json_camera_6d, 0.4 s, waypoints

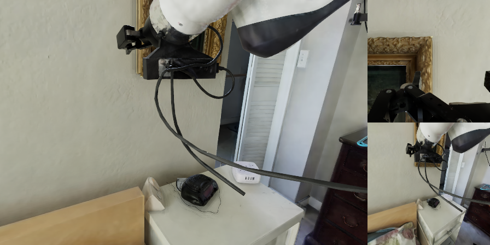R -91 -171 529, -45 2 89, -89 12 -45, 85. Camera 517, 4 -94 -34
{"arm": {"position": [-0.091, -0.171, 0.529], "rotation": [0.119, 0.992, 0.037, -0.887, 0.123, -0.446], "gripper": 0.085}}

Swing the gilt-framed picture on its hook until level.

{"arm": {"position": [-0.059, -0.168, 0.507], "rotation": [0.115, 0.993, 0.026, -0.894, 0.115, -0.433], "gripper": 0.089}}
